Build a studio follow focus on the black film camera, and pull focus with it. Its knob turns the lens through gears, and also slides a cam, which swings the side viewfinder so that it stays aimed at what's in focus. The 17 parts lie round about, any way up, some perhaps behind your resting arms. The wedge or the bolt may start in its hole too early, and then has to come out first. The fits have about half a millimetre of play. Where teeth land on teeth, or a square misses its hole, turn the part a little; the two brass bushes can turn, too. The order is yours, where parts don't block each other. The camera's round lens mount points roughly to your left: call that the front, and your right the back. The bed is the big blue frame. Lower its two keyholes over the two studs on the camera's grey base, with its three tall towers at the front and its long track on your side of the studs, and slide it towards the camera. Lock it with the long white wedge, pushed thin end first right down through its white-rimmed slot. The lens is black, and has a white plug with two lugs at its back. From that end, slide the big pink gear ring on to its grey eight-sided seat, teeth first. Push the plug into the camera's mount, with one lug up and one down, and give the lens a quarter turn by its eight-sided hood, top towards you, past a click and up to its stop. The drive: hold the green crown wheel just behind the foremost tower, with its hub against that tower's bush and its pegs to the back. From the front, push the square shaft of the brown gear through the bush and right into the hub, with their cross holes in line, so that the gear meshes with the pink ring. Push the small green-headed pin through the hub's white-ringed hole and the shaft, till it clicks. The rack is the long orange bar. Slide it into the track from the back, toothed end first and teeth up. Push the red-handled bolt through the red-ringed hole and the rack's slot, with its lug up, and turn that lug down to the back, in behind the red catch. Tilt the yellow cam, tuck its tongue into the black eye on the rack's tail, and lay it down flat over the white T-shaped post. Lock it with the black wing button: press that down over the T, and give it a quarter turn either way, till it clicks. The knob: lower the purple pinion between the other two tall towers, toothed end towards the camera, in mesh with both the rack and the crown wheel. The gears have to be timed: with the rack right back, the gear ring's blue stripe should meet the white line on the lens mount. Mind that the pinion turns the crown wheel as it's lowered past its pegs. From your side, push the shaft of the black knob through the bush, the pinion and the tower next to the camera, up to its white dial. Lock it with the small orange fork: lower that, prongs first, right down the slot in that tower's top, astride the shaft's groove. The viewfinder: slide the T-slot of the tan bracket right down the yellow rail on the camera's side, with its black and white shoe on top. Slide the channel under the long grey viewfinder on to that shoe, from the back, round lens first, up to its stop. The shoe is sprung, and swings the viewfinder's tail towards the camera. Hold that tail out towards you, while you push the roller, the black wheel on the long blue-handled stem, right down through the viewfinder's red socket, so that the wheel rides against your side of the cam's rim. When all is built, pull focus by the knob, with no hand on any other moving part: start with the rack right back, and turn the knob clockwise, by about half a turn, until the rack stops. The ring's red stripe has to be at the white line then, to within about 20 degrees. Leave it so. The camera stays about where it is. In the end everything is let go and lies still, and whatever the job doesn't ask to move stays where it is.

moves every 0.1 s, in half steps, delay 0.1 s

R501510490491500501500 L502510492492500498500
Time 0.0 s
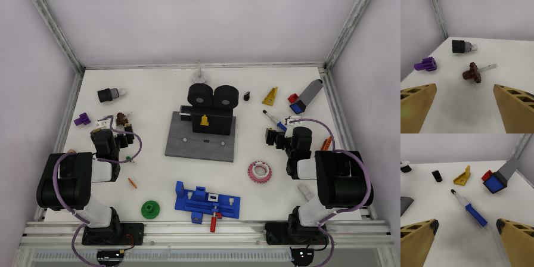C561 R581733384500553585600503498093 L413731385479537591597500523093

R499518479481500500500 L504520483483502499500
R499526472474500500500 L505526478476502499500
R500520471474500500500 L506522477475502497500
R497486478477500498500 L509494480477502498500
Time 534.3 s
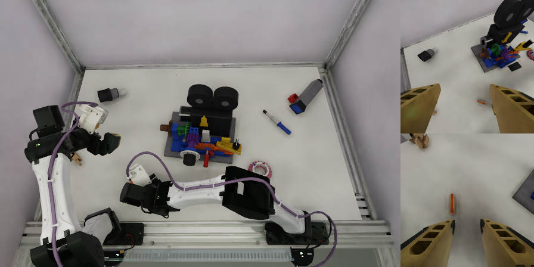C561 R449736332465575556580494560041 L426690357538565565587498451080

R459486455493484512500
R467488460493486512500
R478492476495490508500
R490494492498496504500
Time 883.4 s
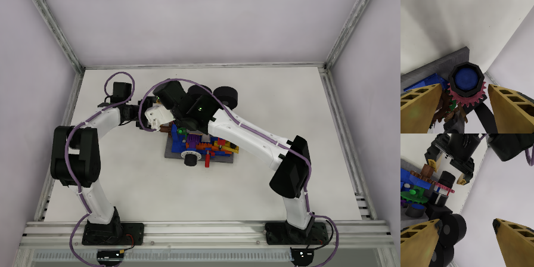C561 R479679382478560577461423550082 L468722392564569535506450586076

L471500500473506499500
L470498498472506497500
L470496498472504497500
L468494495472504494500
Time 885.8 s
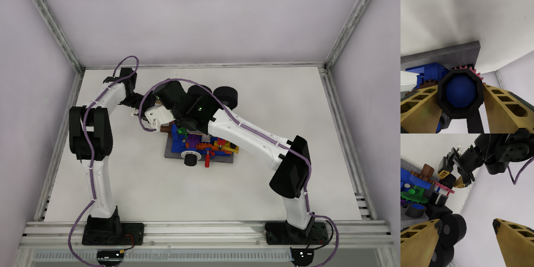C561 R479679382478560577461423550082 L472723395574568503512483598056

L475508514502496511460
L477508512502496511460
L477508512502496511460
L482508512501496509490
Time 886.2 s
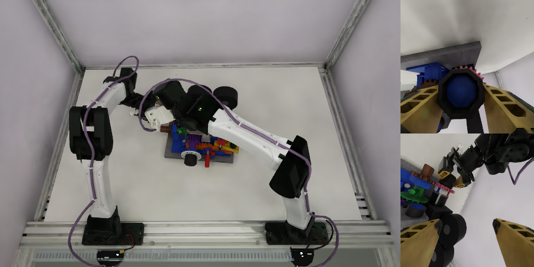C561 R479679382478560577461423550082 L472723394573568502512484598055

L483506511503498508490
L483506511503498508490
L483506511504498507490
L483506511504498507490
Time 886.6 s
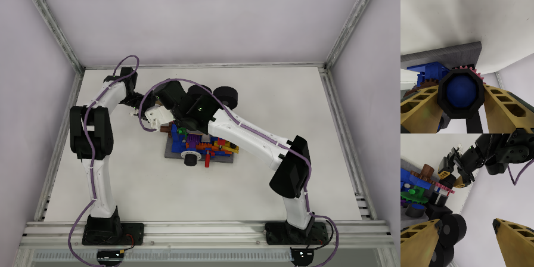C561 R479679382478560577461423550082 L472723394573569501512485598055

L485506510504498507490
L485506510504498507490
L485506510504498507490
L485506510504498507490
L485506510504498507490
L485506510506498506490
L485506510506498506490
L485506510504498507490
L498498523516500499490
L510490534527502494490
L510490534529502493490
L511488536537502490490
L513488535544502491490
L512484537552502492490
L513484539555504493490
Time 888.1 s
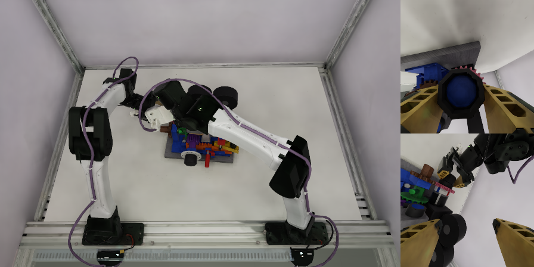C561 R479679382478560577461423550082 L472723394574567505512480597055

L515480538563504490490
L514478536572504489490
L514476536581504488490
L513472535583504489490
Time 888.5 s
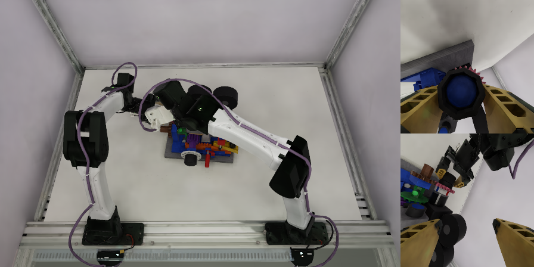C561 R479679382478560577461423550082 L472723394576563517511463592055

L512474530581504488490
L512476523581506488490
L512480518564506492490
L511484514546504497490
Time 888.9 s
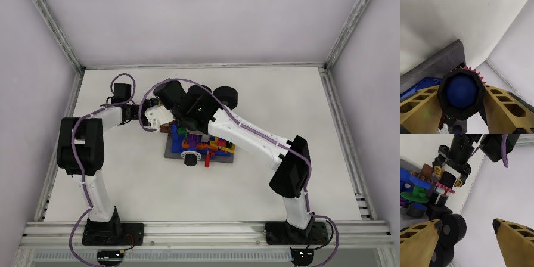C561 R479679382478560577461423550082 L472724395579553532508439579055

L511490510531502499490
L509494503524502501490
L509498499523500502490
L509500496518500502490
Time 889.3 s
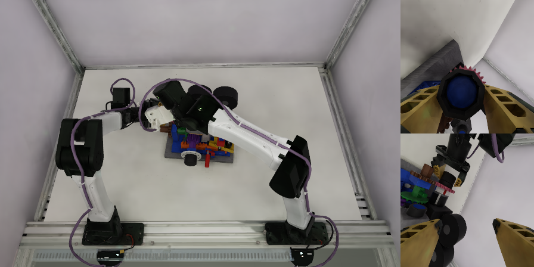C561 R479679382478560577461423550082 L472724395580548536508432573055

L509500496516500502490
L509500496511500502490
L509500496509500503490
L509500496509500503490
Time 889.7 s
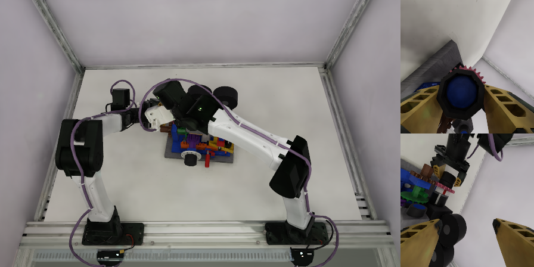C561 R479679382478560577461423550082 L472724395580546537507430571055

L509500496509500503490
L509502496509500503490
L509500496509500503490
L509500496509500503490
L509500496509500503490
L509500496509500503490
L509500496509500503490
L509500496509500503490
L509500496509500503490
L509500496509500503490
L509500496509500503490
L503502498506500501490
L500502500500500500490
L500502500500500500514
L500502500500500500513
L500502500500500500512
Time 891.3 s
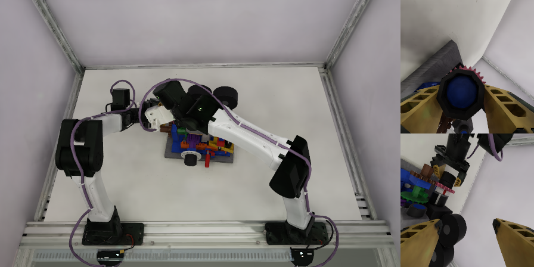C561 R479679382478560577461423550082 L471725395579548539507430571061

L514492489501508494500
L522484483502512492500
L522484483501512490500
L520488475497516485500
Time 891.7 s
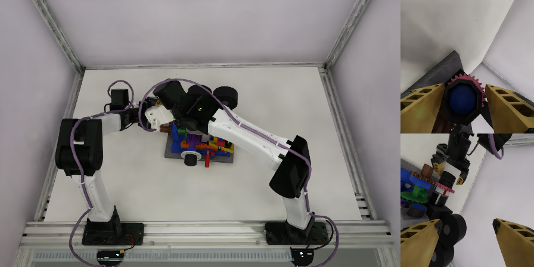C561 R479679382478560577461423550082 L469727397576550542506431572067

L515490469492520481500
L508500468484518482500
L504508469477514486500
L495516470469510489500
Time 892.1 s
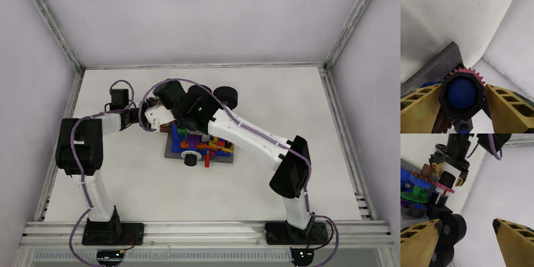C561 R479679382478560577461423550082 L471725395581546536507432573067

L492520469464508492500
L493514471456510491500
L498508471449510491500
L499504469442510488500
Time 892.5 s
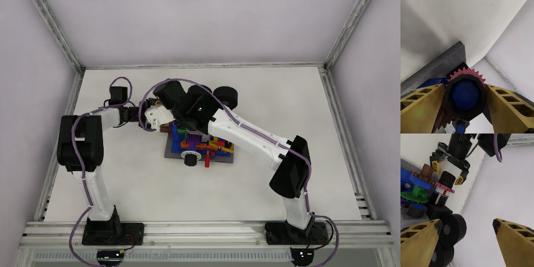C561 R479679382478560577461423550082 L470725395583548528507441581067

L501502461436510486500
L501504457434510486500
L501504454431508485500
L501502457433506484500
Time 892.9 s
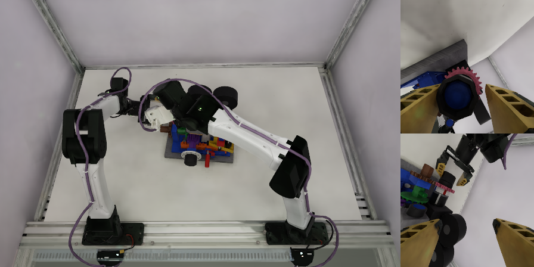C561 R479679382478560577461423550082 L469723396586550515509458590067

L501498461434506483500
L500498467448504486500
L499498472461502487500
L499496477472500490500
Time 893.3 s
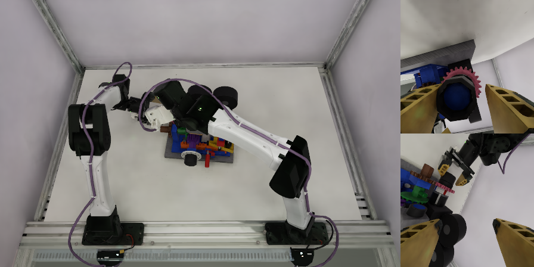C561 R479679382478560577461423550082 L469723396587549503510477597067

L499496484476500489500
L499496484479500490500
L498498482482500490500
L500498481485500491500
